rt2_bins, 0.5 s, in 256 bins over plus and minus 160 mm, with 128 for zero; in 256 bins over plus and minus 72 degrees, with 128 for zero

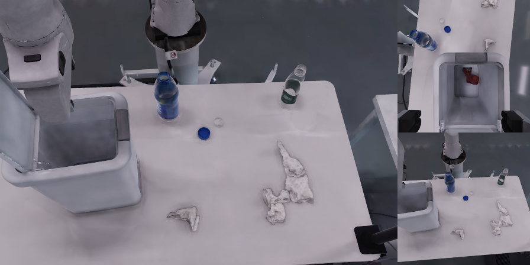R 565 -255 471, 0 0 -100, 100 -3 0, 76. Camera 947 -99 968, -44 10 -89, 18 98 2

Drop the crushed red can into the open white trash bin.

1 128 128 128 128 128 128 0
